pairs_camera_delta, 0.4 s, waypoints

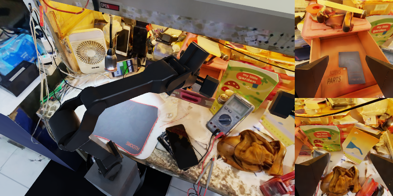R 425 30 510, 38 -19 90, 88 37 -30, 86. L 169 -76 672, 49 -13 86, 80 46 -39, 77. Camera 720, -2 -58 -81

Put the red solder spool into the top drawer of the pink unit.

R: position x=+0 y=+0 z=+0 | L: position x=-49 y=-122 z=+47 rotation rx=+21.7 ry=+18.7 rz=-3.4 grip=-15
